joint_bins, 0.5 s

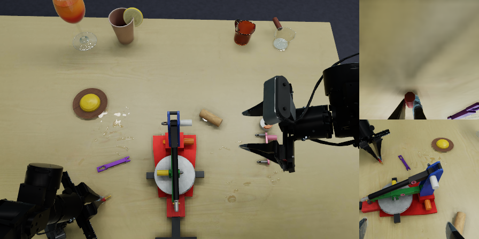R joints 3 102 95 -63 -58 -65, 377 -142 228, 12 86 -49, 98 -18 -8, 69. L joints -10 86 41 -24 22 -135, 283 182 14, 25 -43 -87, 86 51 0, 8. Camera 158 -11 746, 42 0 -91, -1 -100 0

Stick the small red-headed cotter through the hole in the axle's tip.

128 128 128 128 128 128 203 126 113 146 98 127 139 0
